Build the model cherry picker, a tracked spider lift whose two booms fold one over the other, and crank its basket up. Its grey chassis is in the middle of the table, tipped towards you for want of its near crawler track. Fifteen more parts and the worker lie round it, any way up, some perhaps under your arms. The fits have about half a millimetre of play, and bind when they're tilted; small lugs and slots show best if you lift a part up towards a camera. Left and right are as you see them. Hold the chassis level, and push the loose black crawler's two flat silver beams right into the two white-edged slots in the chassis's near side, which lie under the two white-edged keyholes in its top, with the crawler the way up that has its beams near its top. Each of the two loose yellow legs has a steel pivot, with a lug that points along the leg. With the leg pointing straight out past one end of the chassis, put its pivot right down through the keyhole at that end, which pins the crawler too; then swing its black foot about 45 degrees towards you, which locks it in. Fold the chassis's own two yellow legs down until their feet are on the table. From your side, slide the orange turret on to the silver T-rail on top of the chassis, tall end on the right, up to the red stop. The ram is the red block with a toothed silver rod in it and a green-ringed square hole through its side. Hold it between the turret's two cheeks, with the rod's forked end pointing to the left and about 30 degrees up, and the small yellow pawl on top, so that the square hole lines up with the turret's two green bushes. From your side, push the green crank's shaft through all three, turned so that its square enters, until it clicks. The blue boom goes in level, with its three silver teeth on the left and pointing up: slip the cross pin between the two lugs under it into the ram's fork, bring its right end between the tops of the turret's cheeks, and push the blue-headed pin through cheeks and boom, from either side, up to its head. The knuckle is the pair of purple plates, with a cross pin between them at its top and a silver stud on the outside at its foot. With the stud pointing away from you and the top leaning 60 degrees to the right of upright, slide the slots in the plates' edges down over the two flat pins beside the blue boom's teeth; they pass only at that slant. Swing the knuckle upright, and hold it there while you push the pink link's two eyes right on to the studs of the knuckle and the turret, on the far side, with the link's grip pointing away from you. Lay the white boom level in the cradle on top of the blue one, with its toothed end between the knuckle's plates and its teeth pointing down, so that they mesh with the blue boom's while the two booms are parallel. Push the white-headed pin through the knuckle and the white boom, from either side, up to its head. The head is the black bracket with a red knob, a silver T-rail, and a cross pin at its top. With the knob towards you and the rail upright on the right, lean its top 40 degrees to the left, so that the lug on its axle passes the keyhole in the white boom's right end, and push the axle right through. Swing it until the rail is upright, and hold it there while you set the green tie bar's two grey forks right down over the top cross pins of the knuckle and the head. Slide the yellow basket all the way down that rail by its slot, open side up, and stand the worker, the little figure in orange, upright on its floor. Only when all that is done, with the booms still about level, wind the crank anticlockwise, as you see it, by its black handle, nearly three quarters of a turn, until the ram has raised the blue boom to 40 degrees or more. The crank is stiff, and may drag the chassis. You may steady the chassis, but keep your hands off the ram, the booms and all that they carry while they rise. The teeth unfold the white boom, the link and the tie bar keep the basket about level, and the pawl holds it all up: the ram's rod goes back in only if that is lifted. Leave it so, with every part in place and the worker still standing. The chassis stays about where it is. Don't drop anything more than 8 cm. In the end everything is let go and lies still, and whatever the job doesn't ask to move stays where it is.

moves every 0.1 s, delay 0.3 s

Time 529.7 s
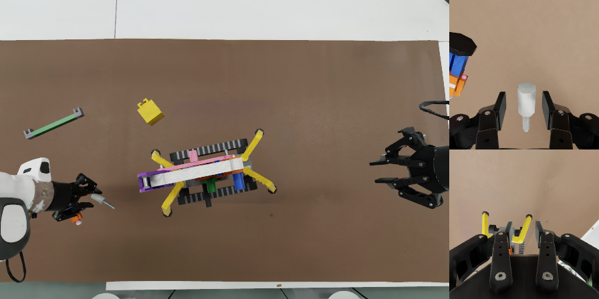C584 R581624252467594497524506403035e601545135 L400684234522597487552499585044e397548149

L502501501
L502501501
hold
hold
hold
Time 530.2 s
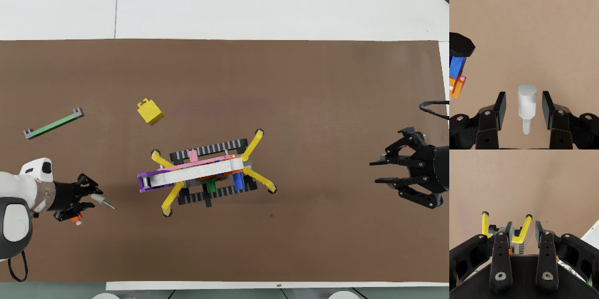C584 R581624252467594497524506403035e601545135 L400685234522597487552499585044e397548150

hold
L499500501500499500460
L499499501500499500460
L499499501500500500460
